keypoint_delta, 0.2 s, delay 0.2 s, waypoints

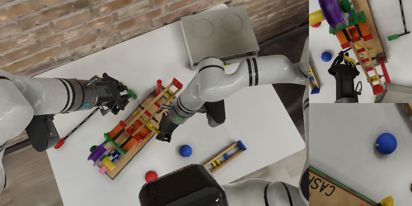R 16 887 153, -32 92 -22, -5 -25 -97, 11. L -70 644 207, 41 86 30, -47 -8 88, 15. Camera 990, 0 96 27, 100 0 0

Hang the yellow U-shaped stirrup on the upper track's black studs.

R513517498452478527455491547 L501500500501500497497499505
